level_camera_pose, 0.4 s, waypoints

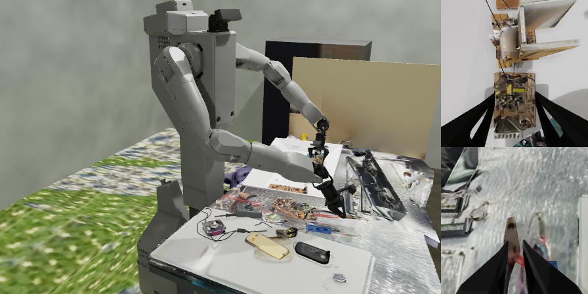R 521 835 1450, 54 82 -19, -33 0 -94, 25. L 564 854 2109, -19 89 -41, -91 0 42, 69. Base. Head 0 68. Camera 888, 0 34 94, 100 0 0
R630709612554582481467500406025 L641714777481589459409500542069 B500500500 E500500

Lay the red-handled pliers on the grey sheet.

R630707612554582480466500406017 L641714777480589459409499542029
